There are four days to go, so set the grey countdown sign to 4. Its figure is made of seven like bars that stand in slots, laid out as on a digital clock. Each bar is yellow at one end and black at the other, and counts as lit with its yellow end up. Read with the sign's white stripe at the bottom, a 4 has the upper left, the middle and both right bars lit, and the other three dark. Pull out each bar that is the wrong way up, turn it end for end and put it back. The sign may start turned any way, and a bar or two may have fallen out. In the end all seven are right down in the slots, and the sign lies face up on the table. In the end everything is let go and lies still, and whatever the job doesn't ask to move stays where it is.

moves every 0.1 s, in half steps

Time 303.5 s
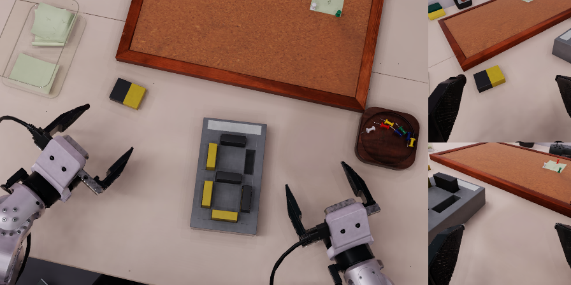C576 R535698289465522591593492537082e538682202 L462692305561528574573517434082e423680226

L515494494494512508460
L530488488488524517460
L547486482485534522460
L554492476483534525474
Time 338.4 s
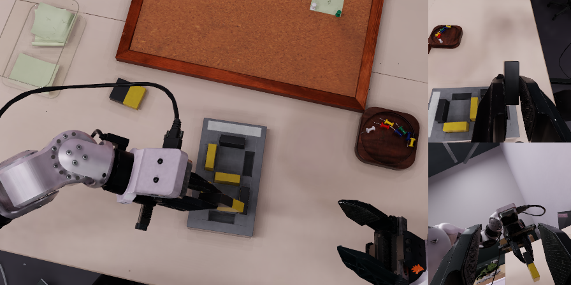C576 R532648266422449535516539591051e554670207 L501671275586548482481496402012e424657264

R507502502 L508542498499498546490
R504502501 L506542499499498546490
L504542501501496545490
L503542503501496545490
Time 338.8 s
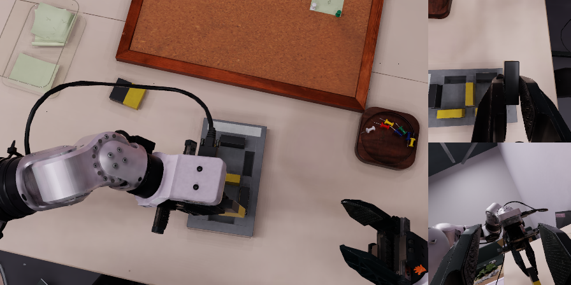C576 R533648266422449537517539590051e554670207 L504677274570569482482493402012e432652270

L501530504499496529490
L497526505500496527490
Re505492497 L498522507502496524490
Re505492497 L501518506502498526490
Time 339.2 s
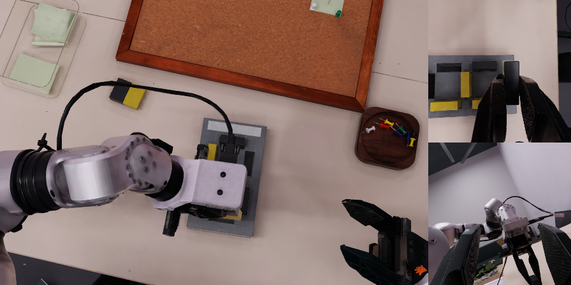C576 R533648266422449537517539590051e554670207 L504682274559579483484491402012e438650273

L499514506500498518490
L499510506500496508490
L499510506
L503510505
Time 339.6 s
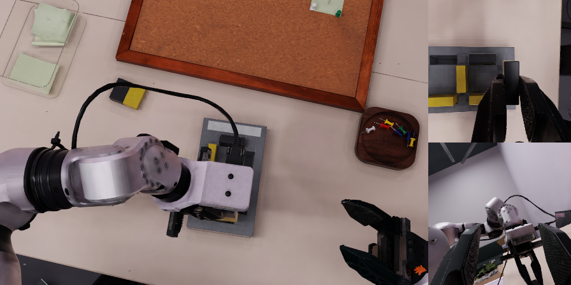C576 R533648266422449537517539590051e554669206 L503686274552584483485489402012e441650274

L504510507e494494499
L506504507e494490501
L503498503
L504494501
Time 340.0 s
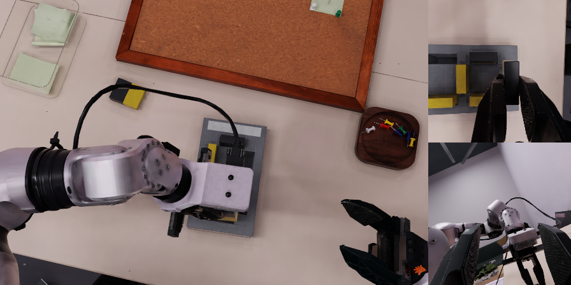C576 R533648266422449537517539590051e554669206 L503688274551584483485489402012e441649274

L503492505
L503492505
L503492505
L503492505
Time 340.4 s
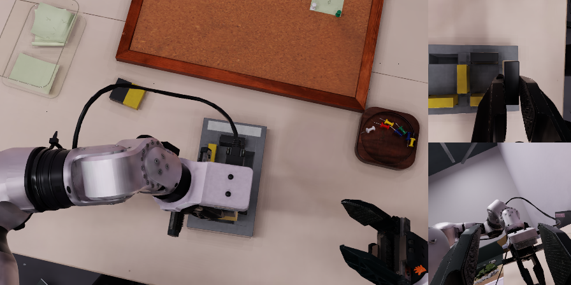C576 R533648266422449537517539590051e554669206 L503687275552584484486490402012e441649274

L503494503
L503496503
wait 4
L496508499
L491516496500502500490
